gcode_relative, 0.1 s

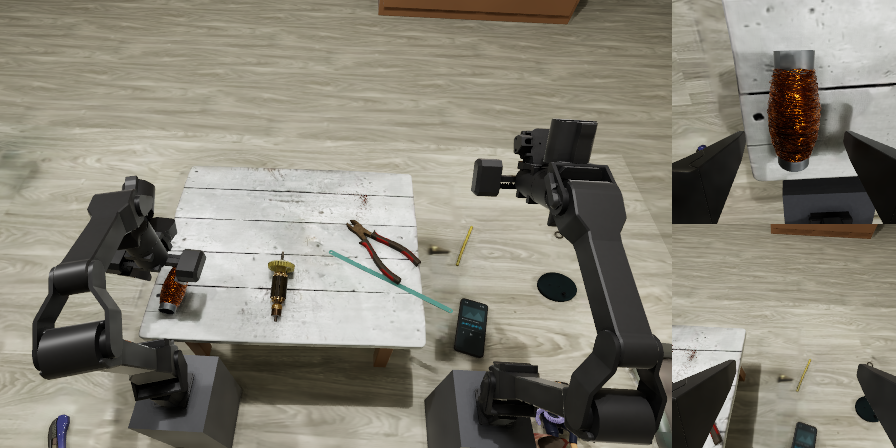R 353 -313 579, 78 -1 -62, 0 -100 2, 86. L 202 361 366, 0 0 -100, -6 -100 0, 73. Camera -174 7 1140, 57 1 -82, 5 -100 2

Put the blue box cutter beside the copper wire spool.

T2 G91 G1 X0.0 Y0.0 Z5.1 A0.0 B0.0 C0.0 S72.2
